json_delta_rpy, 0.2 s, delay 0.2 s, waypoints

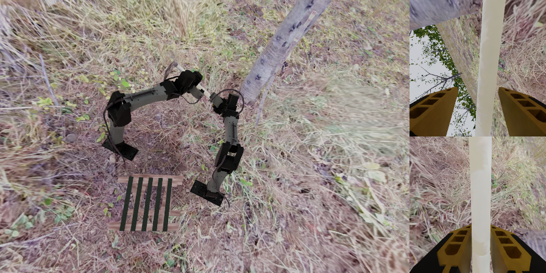R 523 -94 233, 49 56 -67, 87 -25 43, 21. L 538 69 322, 85 -14 -50, -44 32 -84, 66. Camera -3 -129 1100, 31 0 -95, 44 -89 14

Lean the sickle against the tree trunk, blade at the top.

{"right": {"position": {"x": 1.7, "y": -3.1, "z": 3.5}, "rotation": {"roll": 0.0, "pitch": -1.0, "yaw": 0.0}, "grip": 0.00}, "left": {"position": {"x": -2.3, "y": 1.9, "z": -8.3}, "rotation": {"roll": 1.6, "pitch": 1.5, "yaw": -0.8}, "grip": 0.71}}
